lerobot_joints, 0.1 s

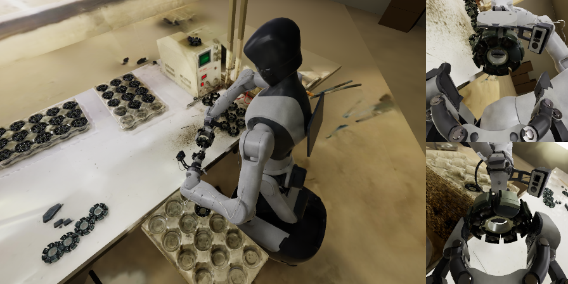R joints -9 -74 -26 -71 -57 -20 -48, 329 153 178, -30 95 -5, 87 29 40, 88. L joints 100 -43 -85 -96 -32 -40 -59, 313 197 178, 29 -96 -2, -38 -13 92, 108. Camera -111 800 1182, 31 -53 -79, -87 -50 0
{"right_j1.pos": -8.7, "right_j2.pos": -73.5, "right_j3.pos": -25.9, "right_j4.pos": -71.4, "right_j5.pos": -56.6, "right_j6.pos": -20.5, "right_j7.pos": -48.0, "right_grip.pos": 73, "left_j1.pos": 99.8, "left_j2.pos": -43.3, "left_j3.pos": -85.2, "left_j4.pos": -96.2, "left_j5.pos": -32.0, "left_j6.pos": -40.1, "left_j7.pos": -58.8, "left_grip.pos": 89}

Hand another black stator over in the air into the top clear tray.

{"right_j1.pos": -12.3, "right_j2.pos": -76.5, "right_j3.pos": -22.4, "right_j4.pos": -68.8, "right_j5.pos": -58.1, "right_j6.pos": -20.8, "right_j7.pos": -48.3, "right_grip.pos": 39, "left_j1.pos": 98.1, "left_j2.pos": -47.1, "left_j3.pos": -85.0, "left_j4.pos": -97.1, "left_j5.pos": -29.1, "left_j6.pos": -37.9, "left_j7.pos": -58.5, "left_grip.pos": 56}
